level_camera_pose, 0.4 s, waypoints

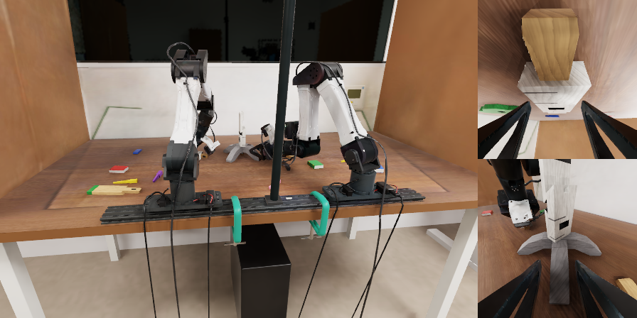R 69 335 990, -80 22 56, 57 -1 82, 50. L -217 353 1013, -49 87 8, -17 0 -99, 74. Camera 378, 0 36 93, 100 0 0
R517584497420522556557499582050 L446588503451587508483500401074

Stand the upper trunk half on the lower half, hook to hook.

R516585499421524557558500581049 L446589503451587508483500402073
